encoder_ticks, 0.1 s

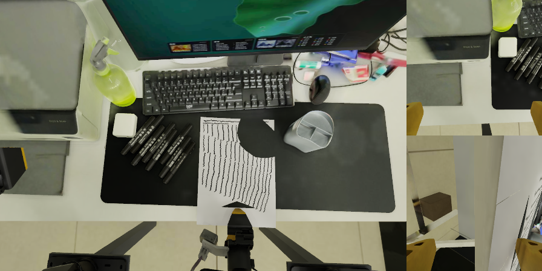R joints 89 111 35 -15 56 -2, 138 -77 -20, 82 -1 -57, 57 3 82, 68. L joints 12 76 97 -84 6 11, 271 351 315, 47 1 -88, 0 -100 -1, 94. Camera 240 7 672, 19 2 -98, 3 -100 -2
3065,3316,2452,1883,2684,2031,68,2185,2913,3153,1097,2114,2177,94

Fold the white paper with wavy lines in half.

3066,3320,2453,1885,2681,2032,67,2185,2913,3153,1097,2114,2177,94
